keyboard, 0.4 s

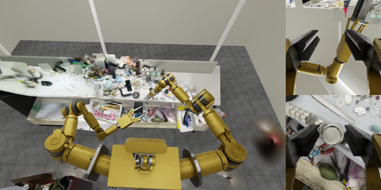R 65 1207 736, -18 94 29, 85 0 53, 46. L 4 1133 565, 83 -2 56, -56 -5 83, 49. Camera 1414, 0 85 53, 100 0 0

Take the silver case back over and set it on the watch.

R> d5 r19 s10 z2
